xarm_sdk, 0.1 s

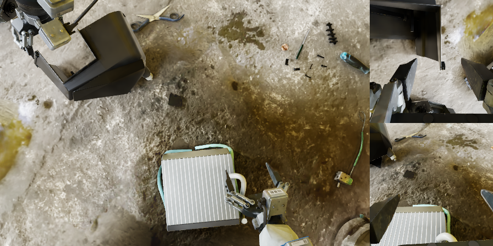R 296 -212 235, 80 13 -58, 16 -99 0, 101. L 565 263 248, -21 23 -95, -65 70 31, 57. Camera 306 8 878, 14 -11 -98, -1 -99 11
right.set_servo_cartesian([296.0, -211.9, 235.1, -179.9, -54.4, 9.0])
right.set_gripper_position(850)
left.set_servo_cartesian([565.1, 263.4, 248.1, 161.7, -0.1, -137.1])
left.set_gripper_position(475)

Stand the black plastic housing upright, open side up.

left.set_servo_cartesian([563.2, 265.8, 241.5, 161.2, 0.0, -137.2])
left.set_gripper_position(473)
